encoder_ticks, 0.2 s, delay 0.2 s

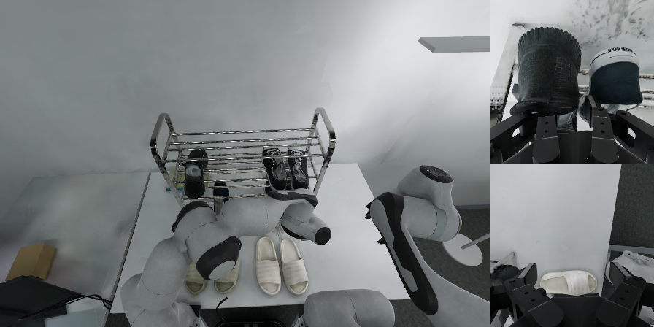R joints 2 -56 -26 -148 -20 94 27, 241 -459 383, 0 2 -100, -99 -11 0, 85. L joints -48 32 -13 -104 73 128 15, 453 -234 151, 71 12 -69, -16 99 0, 30. Camera -81 -4 1135, 65 1 -76, -1 -100 -2
2072,1407,1752,365,1821,3116,2358,85,1505,2415,1896,861,2877,3507,2222,30

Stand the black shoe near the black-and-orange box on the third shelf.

2072,1407,1752,365,1821,3116,2358,85,1504,2424,1899,864,2883,3511,2215,0
